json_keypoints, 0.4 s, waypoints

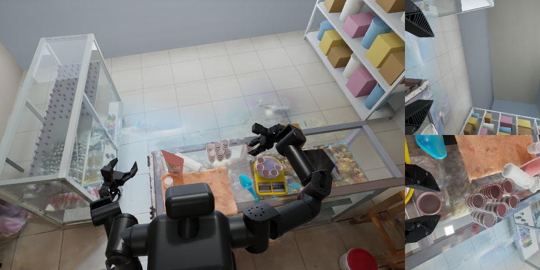R 506 -343 111, 12 48 -87, 97 -24 1, 43. L 480 337 138, 93 -26 -27, -27 -96 0, 103. Camera -176 -46 1328, 55 -2 -84, -6 -100 -1
{"right": {"points": [491.1, -401.0, 215.3, 475.3, -335.4, 111.1, 536.7, -350.3, 111.6]}, "left": {"points": [369.2, 367.7, 171.4, 464.0, 277.6, 138.3, 496.9, 396.1, 138.6]}}

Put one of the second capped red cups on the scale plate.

{"right": {"points": [476.6, -494.7, 199.4, 456.5, -431.1, 95.3, 515.7, -440.4, 95.4]}}
